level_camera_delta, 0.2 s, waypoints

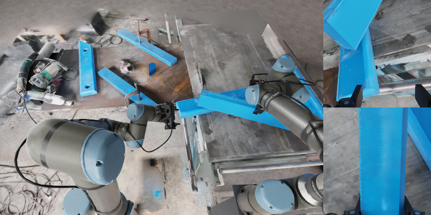R 498 844 552, 0 100 -1, 34 1 94, 50. L 75 871 519, 67 68 30, 6 35 -94, 74. Camera 995, -1 83 56, 100 1 0

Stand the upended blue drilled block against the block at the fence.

R512497511501507501459 L500505499507499501501
